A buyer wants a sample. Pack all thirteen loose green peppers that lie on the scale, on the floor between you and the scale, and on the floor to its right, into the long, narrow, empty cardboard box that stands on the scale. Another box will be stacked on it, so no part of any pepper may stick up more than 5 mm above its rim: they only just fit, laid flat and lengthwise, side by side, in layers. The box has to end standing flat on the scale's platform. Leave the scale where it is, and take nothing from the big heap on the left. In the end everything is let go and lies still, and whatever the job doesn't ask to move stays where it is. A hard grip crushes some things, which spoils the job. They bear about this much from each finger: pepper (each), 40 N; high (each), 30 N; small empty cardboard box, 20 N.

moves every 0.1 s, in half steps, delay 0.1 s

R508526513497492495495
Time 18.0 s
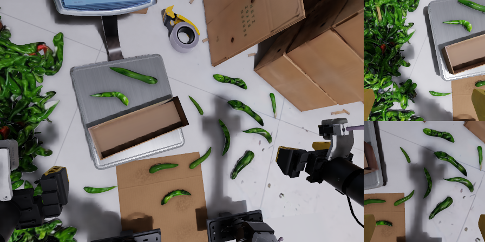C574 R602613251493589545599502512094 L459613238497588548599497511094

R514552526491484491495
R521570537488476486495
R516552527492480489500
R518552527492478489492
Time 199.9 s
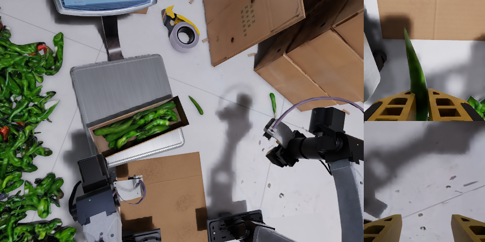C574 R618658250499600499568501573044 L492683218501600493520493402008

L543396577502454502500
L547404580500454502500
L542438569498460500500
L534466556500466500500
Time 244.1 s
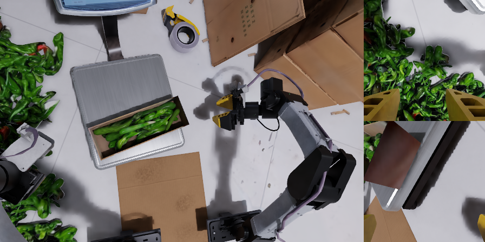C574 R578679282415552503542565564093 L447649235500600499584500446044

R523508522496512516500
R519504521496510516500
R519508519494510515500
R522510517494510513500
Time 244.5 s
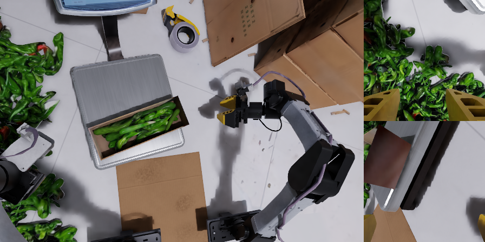C574 R582682283412548506542570558093 L447649235500600499584500446044

R520508515496508512500
R518506517497508510500
R516506517499506510500
R516508515499506510500
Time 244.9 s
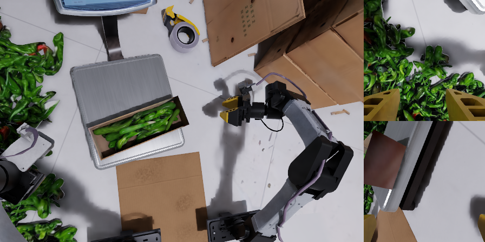C574 R585683284411545507542574553093 L447649235500600499584500446044

R514508514499506510500
R508506511501504508500
R504502511503504507500
R502500510505502505500
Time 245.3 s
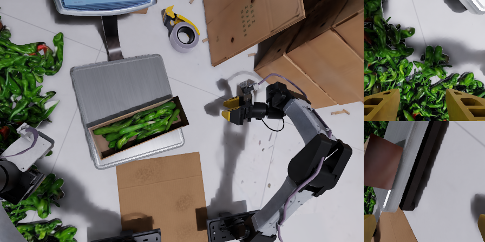C574 R587684285410544508541576550093 L447649235500600499584500446044

R503500509503502505500
R503500509503502505500
R503502509503502505500
R503502507
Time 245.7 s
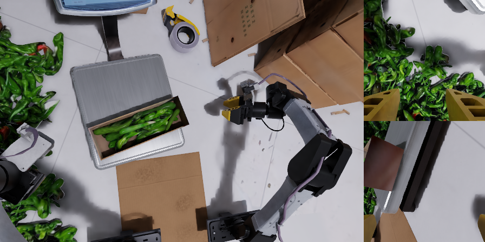C574 R587684286410542509541577550093 L447649235500600499584500446044

R501502504
hold
hold
hold
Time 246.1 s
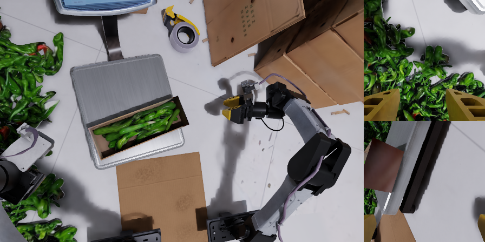C574 R587684286409541510540577550093 L447649235500600499584500446044

hold
hold
hold
hold
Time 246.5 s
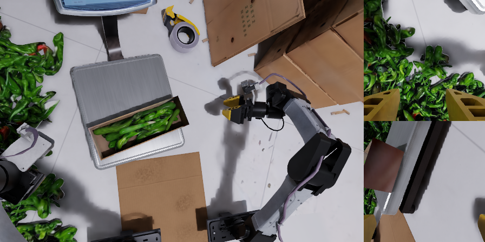C574 R587684286409541510540577550093 L447649235500600499584500446044

hold
hold
hold
hold
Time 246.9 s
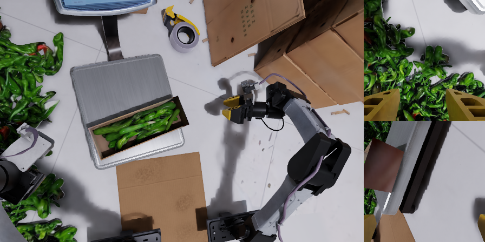C574 R587684286409541510540577550093 L447649235500600499584500446044

hold
hold
hold
hold
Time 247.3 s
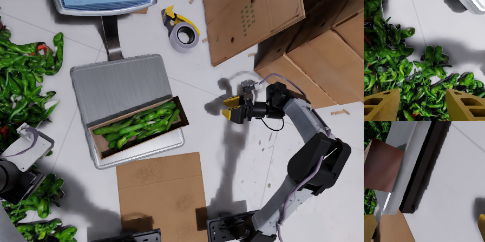C574 R587684286409541510540577550093 L447649235500600499584500446044

done
